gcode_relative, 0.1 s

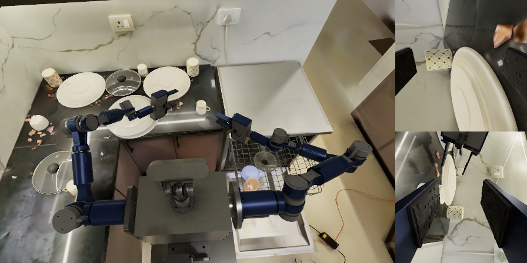R 461 -178 140, 66 74 -14, 9 10 99, 40. L 681 56 64, 68 -64 -35, -28 22 -93, 85. Camera -167 -45 1032, 53 -2 -85, -6 -100 -1

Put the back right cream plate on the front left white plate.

T1 G91 G1 X0.0 Y0.0 Z0.0 A0.0 B0.0 C0.0 S40.3
T2 G91 G1 X4.5 Y-1.2 Z-0.3 A-0.3 B0.0 C-0.2 S86.0
